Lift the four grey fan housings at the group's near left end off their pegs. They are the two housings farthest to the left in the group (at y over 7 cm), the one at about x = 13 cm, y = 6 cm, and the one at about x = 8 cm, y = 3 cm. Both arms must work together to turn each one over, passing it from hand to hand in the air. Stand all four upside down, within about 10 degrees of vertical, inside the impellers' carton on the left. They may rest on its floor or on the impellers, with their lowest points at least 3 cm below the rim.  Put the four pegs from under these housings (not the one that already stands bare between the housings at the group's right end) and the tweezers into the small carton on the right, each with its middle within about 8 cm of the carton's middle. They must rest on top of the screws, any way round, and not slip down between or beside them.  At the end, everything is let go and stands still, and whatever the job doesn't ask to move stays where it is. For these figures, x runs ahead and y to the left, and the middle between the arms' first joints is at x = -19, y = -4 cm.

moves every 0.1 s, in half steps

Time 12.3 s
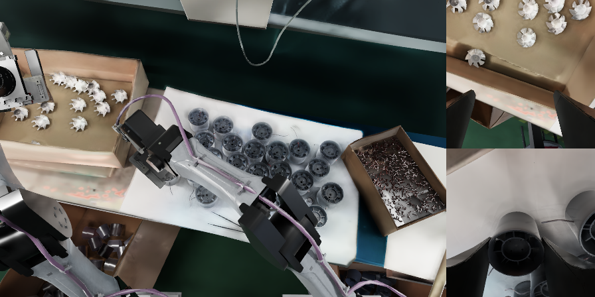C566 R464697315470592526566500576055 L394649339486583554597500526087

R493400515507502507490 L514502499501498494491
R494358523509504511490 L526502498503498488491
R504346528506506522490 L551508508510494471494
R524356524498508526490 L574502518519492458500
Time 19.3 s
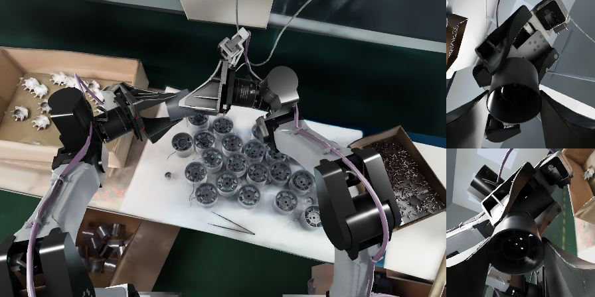C566 R480639333401487508491592538055 L477641331582512556484411542053

R500498502500502500520
R502498500500502500520
R502498500500500500516
hold
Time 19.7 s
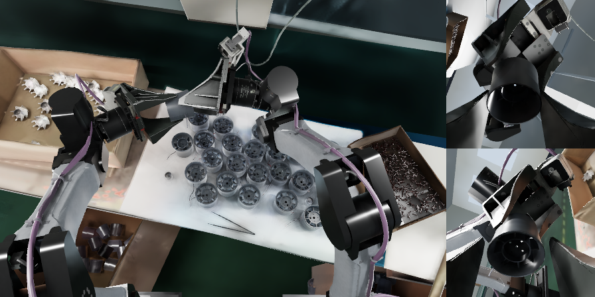C566 R480638333401487509491592538074 L477641331582512555484411542053

hold
hold
R518486502504500500500 L476494502502496500490
R537472509508502501500 L454490504504494502490
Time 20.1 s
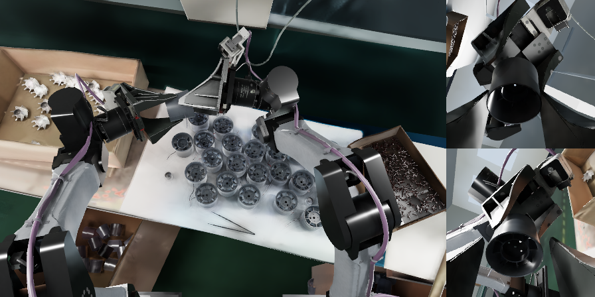C566 R480639334401487509491592538074 L476641330583511555484411542053

R543476504514498495500 L428492502504494504490
R540478497517492489500 L412496499507496507490
R517486485526488480500 L409510522518492529490
R502492476536484475500 L413520545532486548490
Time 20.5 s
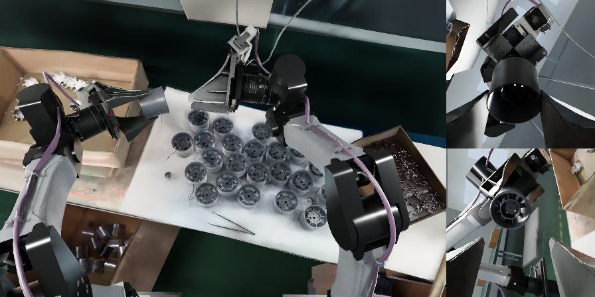C566 R485642336400497509500595532074 L462641333579516559485411544053

R492504477544484472500 L413526567546484570490
R489514483550482474500 L406532580549480584490
R483516483558480475500 L396544577546480593490
R476512482562478475500 L388552572538482599490
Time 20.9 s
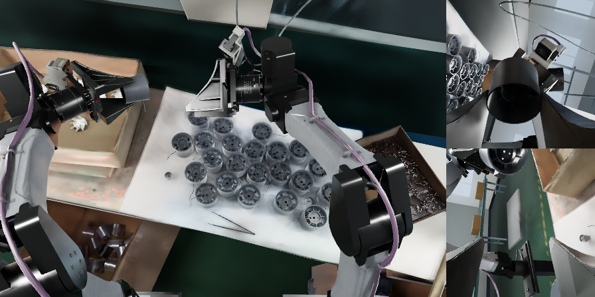C566 R484647333401516503516592537074 L449644344566530569516405526053

R470522482564476471500 L378556556529488602490
R467536489563476465500 L373558547523494604490
R465564491566474452500 L368556529517502607490
R465588493567472442500 L365554515511508605490
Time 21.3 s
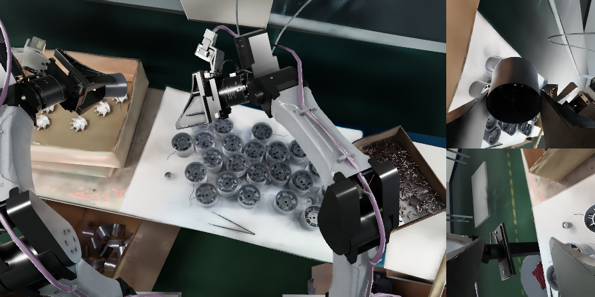C566 R479652327408539495530577556074 L433650350546551573557420519053

R465600495569472434500 L361550499503516606490
R468600497568470430500 L361548489497522605490
R471602494564472426500 L365546475490532601490
R473604494562472425500 L369544465482538596490
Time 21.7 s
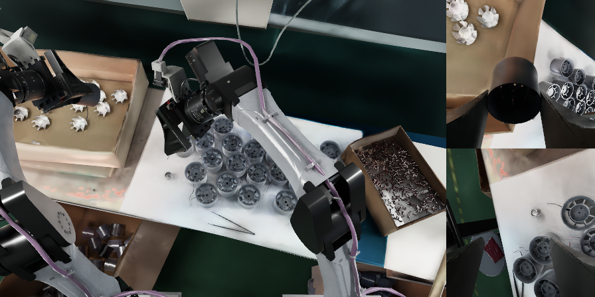C566 R472665321429571498541544580074 L416655348527570565589455512053

R469606487556478425500 L380558458473544589490
R462604481552484427500 L390570457467548583490
R471580484539494443500 L415598463457538566490
R481556492529500459500 L433618471452528550490
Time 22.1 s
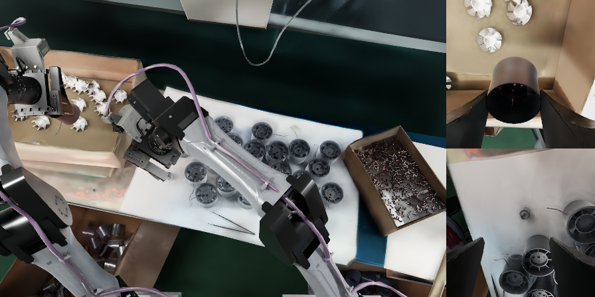C566 R463679313456589509540510591074 L403667342512587548599488496053

R497528506518504476500 L454606474455516534490
R505512518511506489500 L470584474462508523490
R505508514506504496500 L481542484477504516490
R500510506 L485512489489502513490
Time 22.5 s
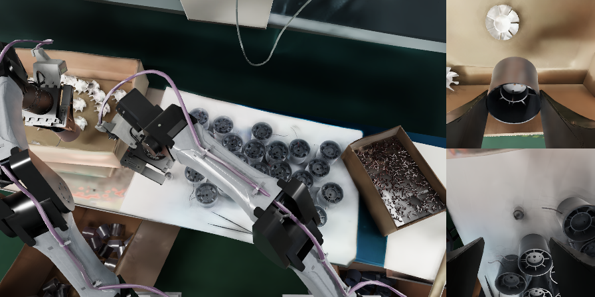C566 R463681315463591516541501591074 L399680340506595532600496492053

R498510504 L489500493493500509490
R498510502 L493500493495500506490
R496510502 L496502494494500504490
R498510500 L497506492494502504490
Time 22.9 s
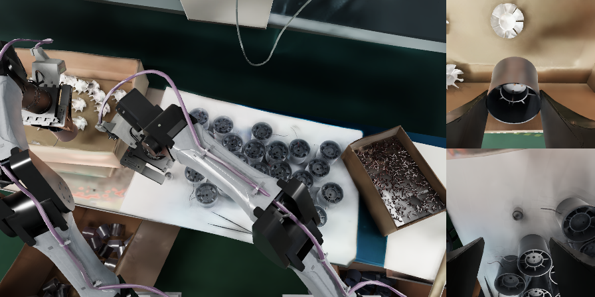C566 R463681315463591516541500591074 L398679339504595531600498492053

R498508500 L498504494
R500504500 L498504496
R500504500 L500504496
hold
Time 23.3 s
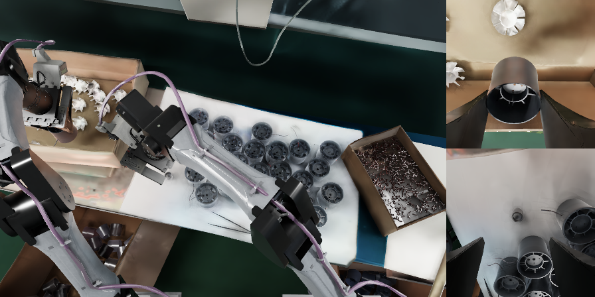C566 R463682315463592516541501591074 L398679339503596529600500491053

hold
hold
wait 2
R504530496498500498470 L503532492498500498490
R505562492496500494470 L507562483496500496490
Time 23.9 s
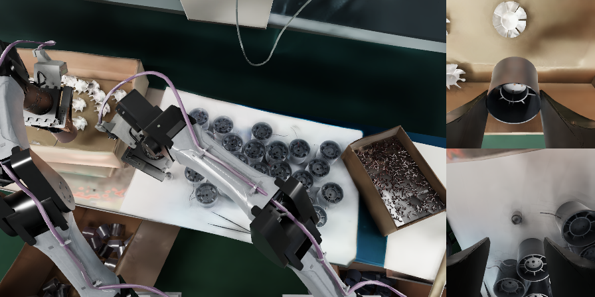C566 R462683316462591517542500591053 L397682339503596529600500491053

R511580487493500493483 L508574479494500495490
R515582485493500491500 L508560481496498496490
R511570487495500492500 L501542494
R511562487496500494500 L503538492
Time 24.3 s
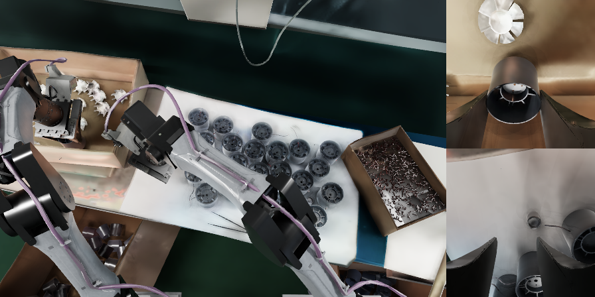C566 R462693316463591516542501591044 L398693338504596527600499491053

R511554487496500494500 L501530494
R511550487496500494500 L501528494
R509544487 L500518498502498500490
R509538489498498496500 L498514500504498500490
